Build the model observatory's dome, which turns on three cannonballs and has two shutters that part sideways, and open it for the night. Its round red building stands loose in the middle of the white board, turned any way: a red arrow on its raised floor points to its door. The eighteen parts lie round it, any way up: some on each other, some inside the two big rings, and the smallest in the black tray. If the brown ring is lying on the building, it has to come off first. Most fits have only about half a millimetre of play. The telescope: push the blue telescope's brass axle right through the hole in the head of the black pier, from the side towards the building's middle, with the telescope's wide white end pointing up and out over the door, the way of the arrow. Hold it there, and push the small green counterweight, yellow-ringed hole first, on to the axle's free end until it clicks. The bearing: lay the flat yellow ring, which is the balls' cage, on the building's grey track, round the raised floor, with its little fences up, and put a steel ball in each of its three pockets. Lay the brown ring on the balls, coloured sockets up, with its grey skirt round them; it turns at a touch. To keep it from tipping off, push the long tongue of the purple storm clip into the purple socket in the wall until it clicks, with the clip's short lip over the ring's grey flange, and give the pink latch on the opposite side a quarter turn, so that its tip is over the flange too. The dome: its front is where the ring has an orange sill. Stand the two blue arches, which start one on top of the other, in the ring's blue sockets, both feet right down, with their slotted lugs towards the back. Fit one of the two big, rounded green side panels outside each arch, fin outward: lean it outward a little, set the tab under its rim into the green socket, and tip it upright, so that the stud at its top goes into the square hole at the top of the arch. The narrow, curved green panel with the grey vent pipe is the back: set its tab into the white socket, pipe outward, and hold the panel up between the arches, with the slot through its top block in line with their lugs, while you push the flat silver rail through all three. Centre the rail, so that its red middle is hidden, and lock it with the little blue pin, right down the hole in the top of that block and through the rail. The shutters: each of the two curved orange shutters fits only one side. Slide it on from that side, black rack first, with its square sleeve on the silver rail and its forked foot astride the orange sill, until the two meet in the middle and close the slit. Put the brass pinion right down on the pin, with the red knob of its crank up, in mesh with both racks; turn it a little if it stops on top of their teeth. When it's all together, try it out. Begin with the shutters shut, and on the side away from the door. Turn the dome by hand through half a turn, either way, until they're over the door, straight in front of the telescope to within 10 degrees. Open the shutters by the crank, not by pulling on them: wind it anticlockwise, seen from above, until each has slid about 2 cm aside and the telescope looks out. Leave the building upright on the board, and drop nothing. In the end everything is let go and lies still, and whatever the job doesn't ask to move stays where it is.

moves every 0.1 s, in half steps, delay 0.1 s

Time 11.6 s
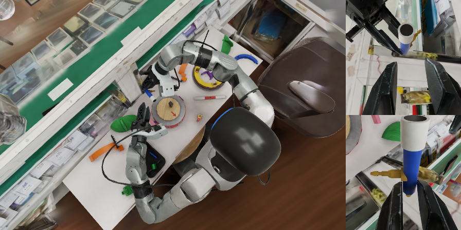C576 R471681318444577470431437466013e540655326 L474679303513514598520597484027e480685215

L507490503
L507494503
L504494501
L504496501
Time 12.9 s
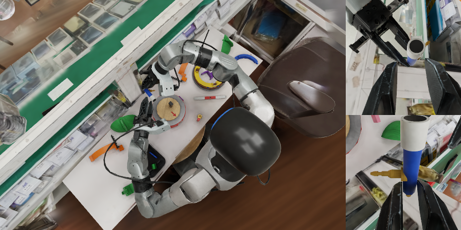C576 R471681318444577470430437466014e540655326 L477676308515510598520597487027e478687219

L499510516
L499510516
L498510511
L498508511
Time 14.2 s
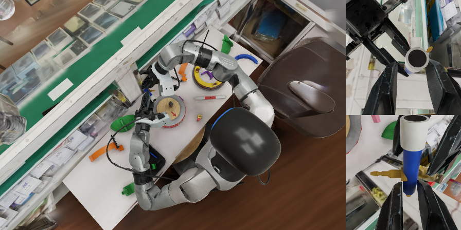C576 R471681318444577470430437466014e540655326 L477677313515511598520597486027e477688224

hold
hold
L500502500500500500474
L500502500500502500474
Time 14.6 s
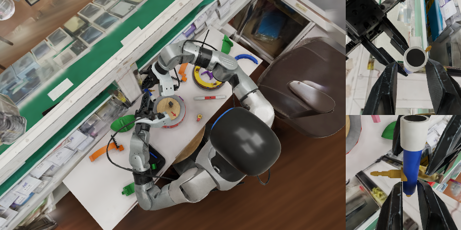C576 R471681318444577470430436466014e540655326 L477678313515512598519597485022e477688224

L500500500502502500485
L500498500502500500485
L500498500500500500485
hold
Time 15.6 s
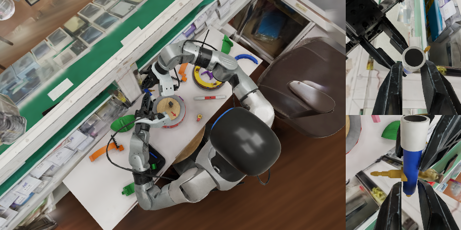C576 R471681318444577470430437466019e540655326 L477678313515512598519597485016e477688224

hold
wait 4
R509490504
R518478509
R524468510
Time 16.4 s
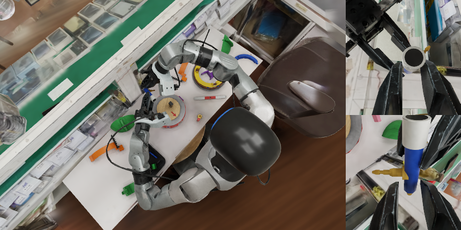C576 R472680319444577470430437466021e540655327 L477678313515512598519597485016e477688224

R524466510
R513476504
R506488499
R502496498
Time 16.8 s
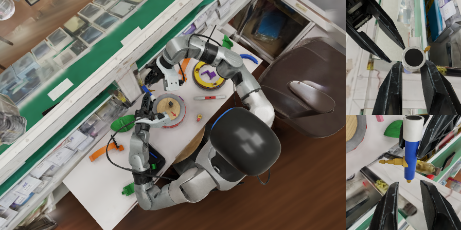C576 R475676320444577470430437466021e543653328 L477678313515512598519597485016e477688224

hold
hold
hold
R518498511492506500500 L505492495500494488490
R538496519483512497500 L510486488499490476490
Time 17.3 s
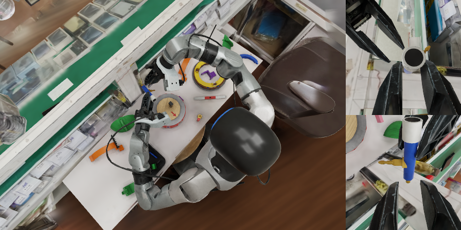C576 R476676320444577470430436467021e544654328 L477678313515512598520597485016e478689224

R560508527464524495500 L517508472502478455490
R572518527452530493500 L523534459503470440490
R576524526444532494500 L523564451508464435490
R571520521444532496500 L519578452513462439490
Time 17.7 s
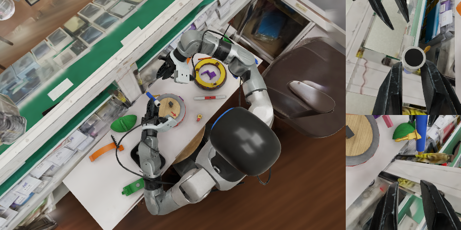C576 R487679327442572463424435493021e556657332 L481682308505509599549587490016e486694218

R567518518443532499500 L517590460513466449490
R565516518443532499500 L523588469512472457490
R562516517441530501500 L523580483510478468490
R562514517442530503500 L529572490509482472490
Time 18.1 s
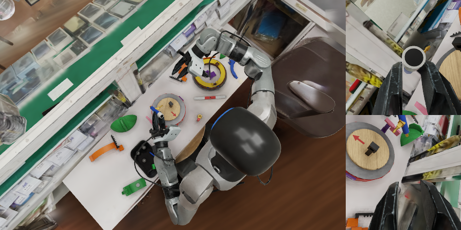C576 R500684331435560453424443531021e570662331 L483697301485503599574567509016e504699210

R562514517440530503500 L533550502506490480490
R562512517442530503500 L536536507502494487490
R560512517439530501500 L530518508501498494490
R563514519441530501500 L523512504
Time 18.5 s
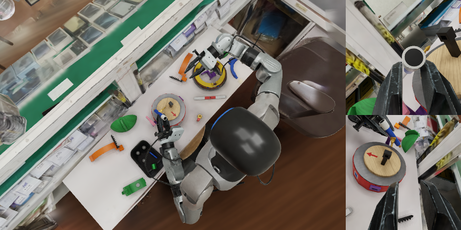C576 R512688334426542447433461563021e581666328 L486704301477501597579558518016e510700211

R556512518445526500500 L516510499
R552510516451524499500 L516506499
R543508514459520500500 L516506499
R539510511465518499500 L516506499
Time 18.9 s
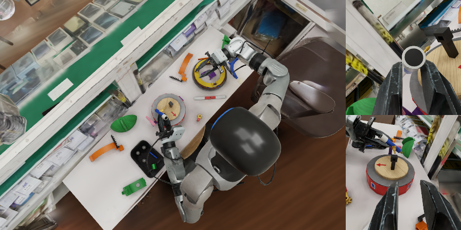C576 R522690336418525448444485581021e587668325 L486705301477501597579558518016e511701211

R528510509473514499500 L512502500
R522510508479510498500 L508500500
R513506506489506496500 L504498501
R511508502493504497500
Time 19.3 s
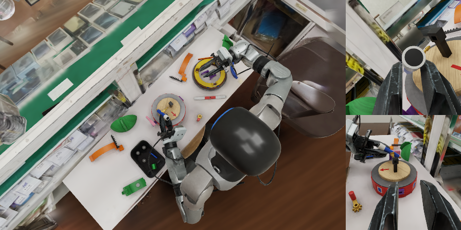C576 R525691337415517451450497586021e589669323 L488706301477502597580558518016e512701211

R508508500
R506506501
R506506501
R506508501
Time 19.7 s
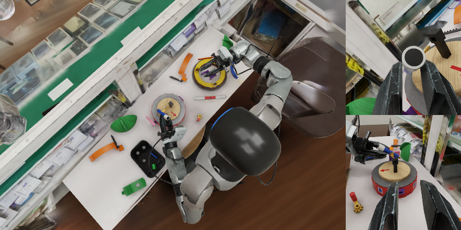C576 R526691337414516451451499587021e589669323 L488706301477502597580558518016e512701211

R506506501
R504504501
hold
hold
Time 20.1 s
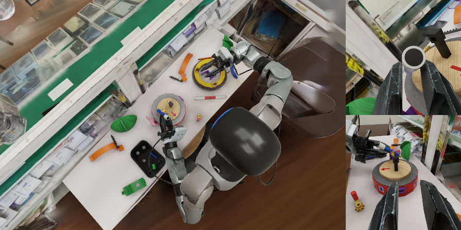C576 R526692337414516452451500587021e590669323 L488706301477502597580558518016e512701211

hold
L501498504
L502496508500502498490
L506496509
L506496509
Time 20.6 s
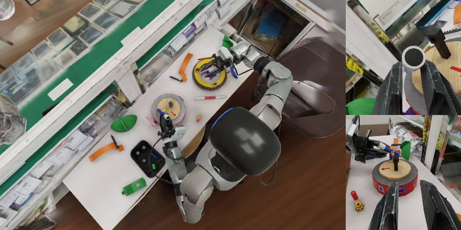C576 R526692337414516452451500587021e590669323 L488706302477502597580557517016e512701211

L505498507
L503496506
L501498504
L500496502
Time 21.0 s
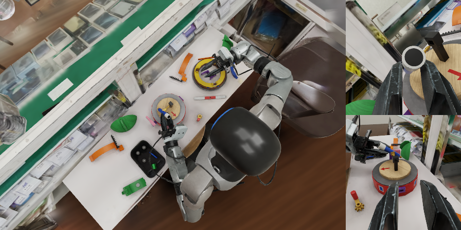C576 R527692337414517452451500587021e590669323 L489705302478503597581557517016e512701212

hold
hold
L501496504
L501496504502500500490
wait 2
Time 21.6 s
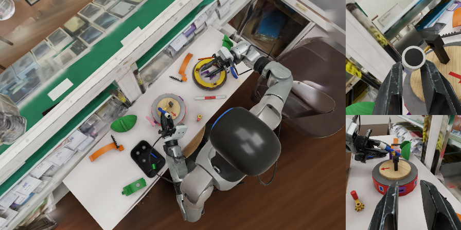C576 R527692337414517452451500587021e590669323 L489705303478502598581557517016e512701212

L502500502
hold
L503500504
hold
L503502504
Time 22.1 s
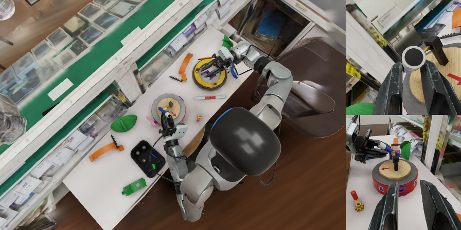C576 R527692337414517452451500587021e590669323 L490705303478502598581556517016e512702213

L503502504
L505502505
L507502507
L505502505
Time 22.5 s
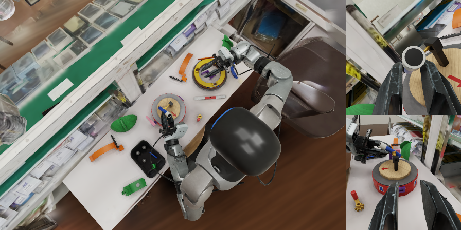C576 R527692337414517452451500587021e590669323 L490705304478502597580557518016e513702213

hold
hold
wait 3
L505500503
L507500507
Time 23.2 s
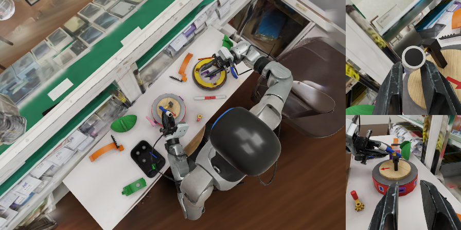C576 R527692337414517452451500587021e590669323 L490705304478502597580557518016e513702214

L510500508
L507500507
L505500505
L503500504
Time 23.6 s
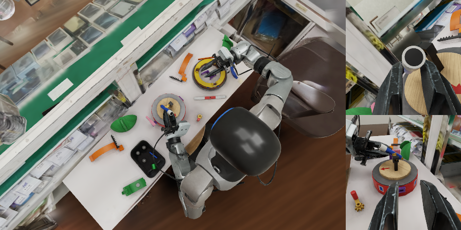C576 R527692337414517452451500587021e590669323 L492705306478502597580557518016e514703215

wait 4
L502500500
L502502500
hold
hold
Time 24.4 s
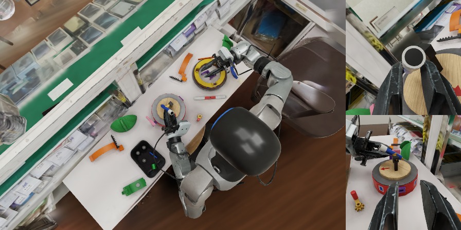C576 R527692337414517452451500587021e590669323 L492705306478502597580557518016e514703215

L504500499
L504500501
L504500501
L502500502
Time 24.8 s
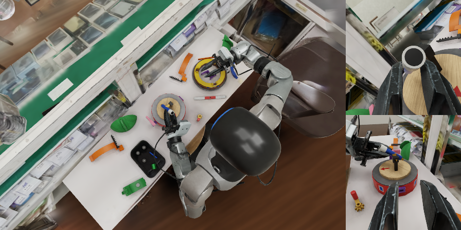C576 R527692337414517452451500587021e590669323 L492705306478501597580557518016e514703215

L502500502
L503500504
L503500504
L503500504
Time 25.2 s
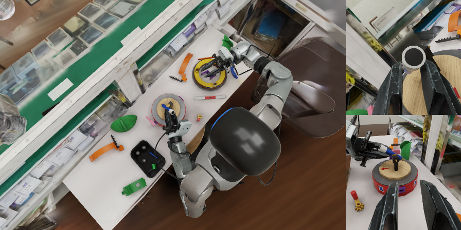C576 R527692337414517452451500587021e590669323 L493705307478502597581557518016e514703215

hold
L503500504
hold
hold
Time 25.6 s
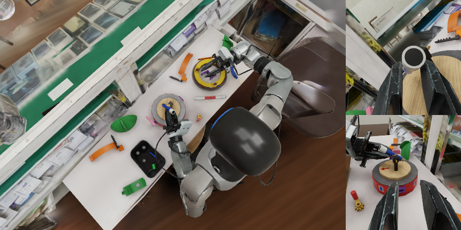C576 R527692337414517452451500587021e590669323 L493705307478502597581557517016e515703216

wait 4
L500500500
L502500500
L502500502
L503500504
L503500504
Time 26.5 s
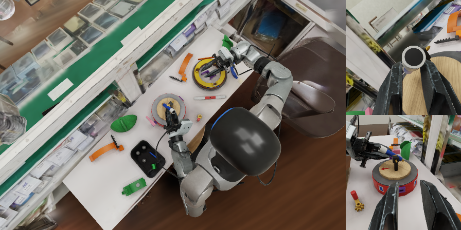C576 R527692337414517452451500587021e590669323 L494705307478502597580557518016e515703216

L503500504
L505500505
L507500507
L505500505
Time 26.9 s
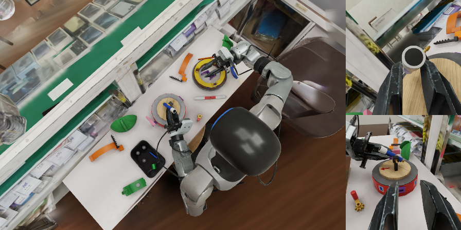C576 R527692337414517452451500587021e590669323 L495705308478502597581557517016e515704217

hold
hold
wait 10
L502500502500500500514
L500498502500500500509
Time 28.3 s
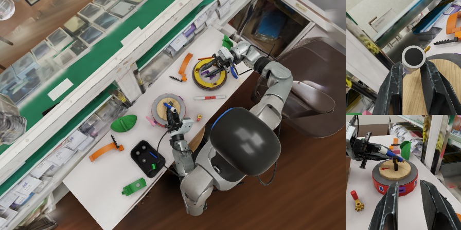C576 R527692337414517452451500587021e590669323 L495705308477501597580557518017e515704217

L500500500500500500506
hold
L502502487
L504502479
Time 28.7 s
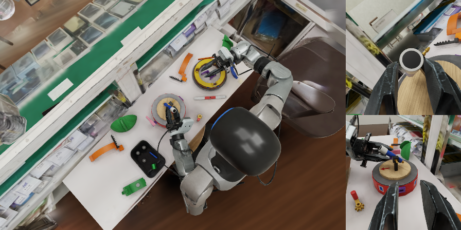C576 R527692337414517452451500587021e590669323 L495705309477501597580557518025e516704217

L505498475
L506494477
L503494481
L501496484
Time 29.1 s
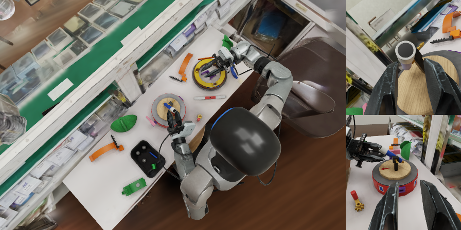C576 R527692337414517452451500587021e590669323 L497705305478502598581557517025e517702214

L501496484
L501496484
L501496484
L500498488
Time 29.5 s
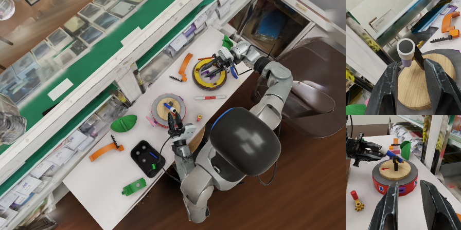C576 R527692337414517452451500587021e590669323 L497705303478501598580557517025e517701212

L498498492
L497498496
L497498496
L497500496
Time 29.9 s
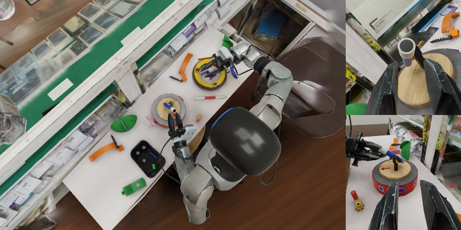C576 R527692337414517452451500587021e590669323 L497704302478501598580557518025e517700211

L497500496
hold
hold
hold
hold
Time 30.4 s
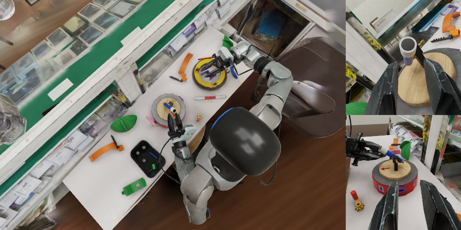C576 R527692337414517452451500587021e590669323 L497704302478501597580557518025e517700210

L501502475499500494500
L503506453498498488500
L495514422494496471500
L484516405491492455500
L472520395486490446500
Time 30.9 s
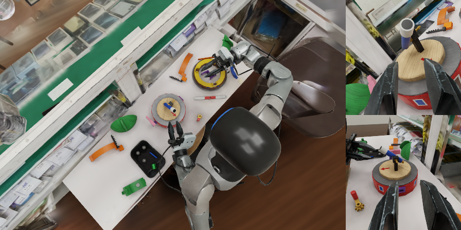C576 R527692337414517452451500587021e590669323 L497708291477509597586548517025e519693202

L464520397483490444500
L458522398478490447500
L454522397473490452500
L450522398466490462500
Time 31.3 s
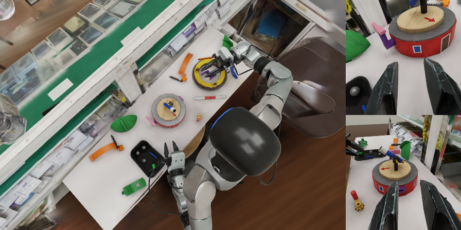C576 R527692337414517452451500587021e590669323 L492713271478531593597519517025e517677191

L446524396463490466500
L447524404463490477500
L446526411462490483500
L453524425467492488500
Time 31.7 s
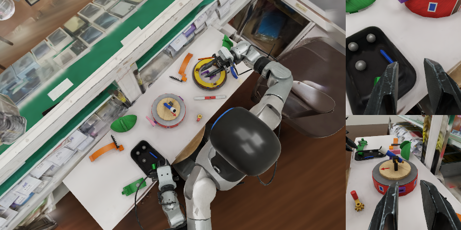C576 R527692337414517452451500587021e590669323 L486718254483555582598502519025e512661187

L457524435470492492500
L464522450477492494500
L470522463479494498500
L479516476487496498500
